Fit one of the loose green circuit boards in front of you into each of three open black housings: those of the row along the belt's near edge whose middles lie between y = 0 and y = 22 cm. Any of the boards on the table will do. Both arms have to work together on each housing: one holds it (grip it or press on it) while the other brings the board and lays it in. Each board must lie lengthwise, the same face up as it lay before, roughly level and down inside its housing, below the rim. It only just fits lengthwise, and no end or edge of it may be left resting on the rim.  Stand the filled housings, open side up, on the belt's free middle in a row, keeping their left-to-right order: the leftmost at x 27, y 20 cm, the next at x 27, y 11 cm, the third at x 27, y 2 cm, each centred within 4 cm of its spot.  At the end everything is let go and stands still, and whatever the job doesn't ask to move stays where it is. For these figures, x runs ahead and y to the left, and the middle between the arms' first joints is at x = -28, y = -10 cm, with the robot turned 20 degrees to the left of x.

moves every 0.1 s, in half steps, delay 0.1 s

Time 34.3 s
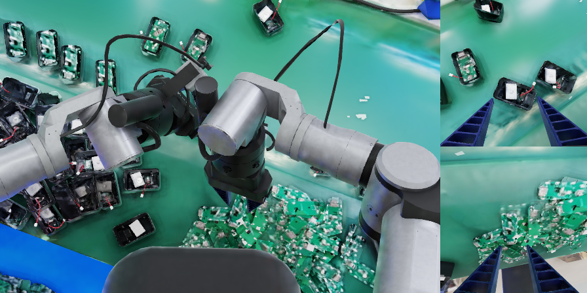C578 R514774276505594467593484467039e563686272 L495772328550577541563500423068e413691264

hold
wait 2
R500520504
R499538508500502498500
R502548502
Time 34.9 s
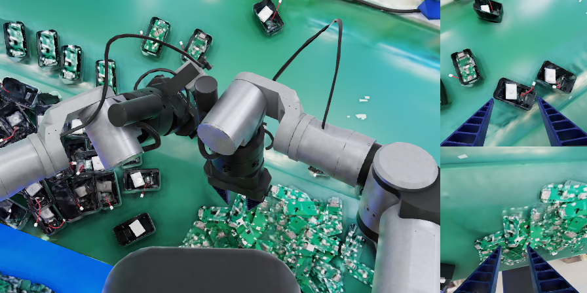C578 R514777277505594467593483466039e561688271 L495772328550577541563500423068e413691264

R506550496
R505534492
R504516494
R502508496498500500494
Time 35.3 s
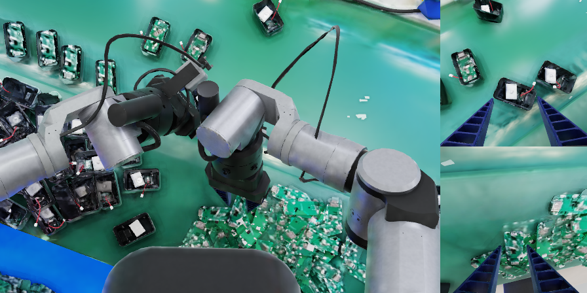C578 R514784277505594467592483466039e558690270 L495772328550577541563500423068e413691264

R502508496498500498494
R502506496500502498463
R502504496500500500466
R502502496498500500476
